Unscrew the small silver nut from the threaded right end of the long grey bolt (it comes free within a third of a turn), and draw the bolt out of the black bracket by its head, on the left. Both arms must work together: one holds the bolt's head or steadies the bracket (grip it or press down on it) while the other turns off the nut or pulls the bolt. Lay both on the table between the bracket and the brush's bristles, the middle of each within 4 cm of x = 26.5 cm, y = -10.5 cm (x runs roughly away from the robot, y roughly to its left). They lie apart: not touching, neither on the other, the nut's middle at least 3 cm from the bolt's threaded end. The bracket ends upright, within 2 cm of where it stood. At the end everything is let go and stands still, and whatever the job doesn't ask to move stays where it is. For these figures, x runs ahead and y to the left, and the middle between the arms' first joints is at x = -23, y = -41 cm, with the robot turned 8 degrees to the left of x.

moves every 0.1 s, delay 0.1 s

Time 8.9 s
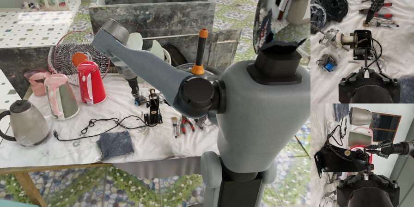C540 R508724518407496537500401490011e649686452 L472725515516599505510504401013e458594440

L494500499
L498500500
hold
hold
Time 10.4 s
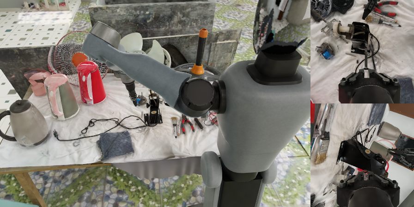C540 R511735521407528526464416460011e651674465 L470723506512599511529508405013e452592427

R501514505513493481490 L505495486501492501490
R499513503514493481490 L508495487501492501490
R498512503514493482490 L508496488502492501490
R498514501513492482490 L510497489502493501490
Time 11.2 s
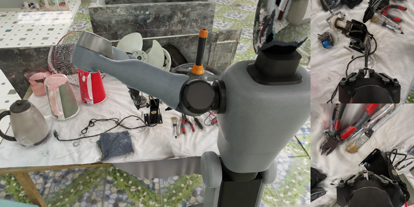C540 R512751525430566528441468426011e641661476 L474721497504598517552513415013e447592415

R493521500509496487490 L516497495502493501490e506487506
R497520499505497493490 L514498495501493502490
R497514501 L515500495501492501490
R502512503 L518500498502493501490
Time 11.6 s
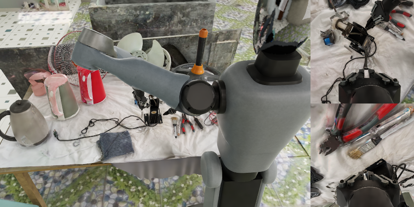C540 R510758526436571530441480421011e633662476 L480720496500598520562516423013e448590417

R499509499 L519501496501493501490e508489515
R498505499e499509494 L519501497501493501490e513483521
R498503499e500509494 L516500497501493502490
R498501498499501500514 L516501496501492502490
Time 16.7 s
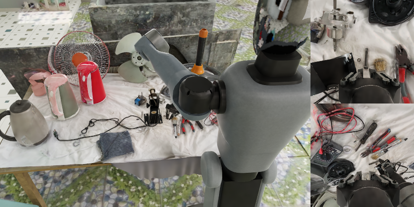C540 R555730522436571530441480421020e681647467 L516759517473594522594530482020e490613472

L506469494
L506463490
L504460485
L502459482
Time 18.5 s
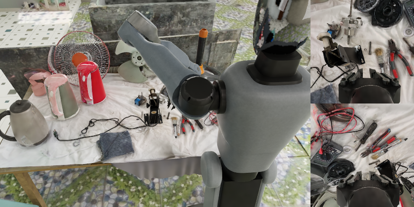C540 R555730522436571530441480421020e681647467 L517728506474594522594530482020e478594461

hold
hold
hold
hold
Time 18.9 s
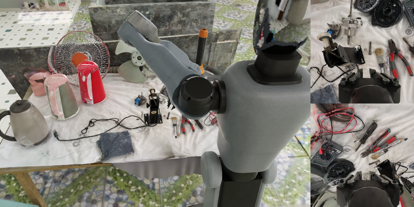C540 R555730522436571530441480421020e681647467 L517728506474594522594530482020e478594461

hold
hold
hold
hold
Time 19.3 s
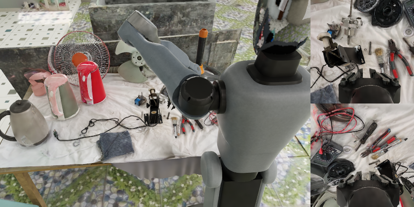C540 R555730522436571530441480421020e681647467 L517728506474594522594530482020e478594461

hold
hold
hold
hold
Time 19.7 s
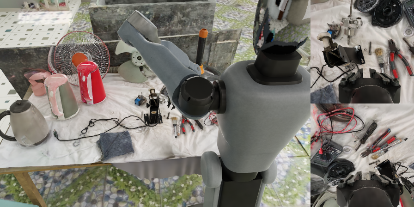C540 R555730522436571530441480421020e681647467 L517728506474594522594530482020e478594461

done
